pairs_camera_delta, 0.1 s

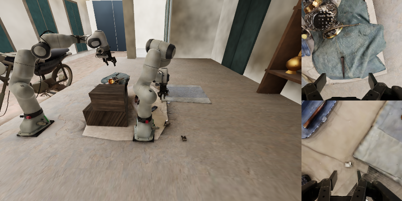R 138 -25 1446, 0 88 48, 86 -25 44, 45. L -434 -384 1362, 9 69 72, -95 -15 27, 88. Camera 745, 0 -87 -49

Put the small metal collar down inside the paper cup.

R: position x=-1 y=+6 z=+5 rotation rx=-0.1 ry=+1.6 rz=+1.4 grip=-1 | L: position x=+0 y=+0 z=+0 rotation rx=-0.1 ry=+0.0 rz=+0.0 grip=-1
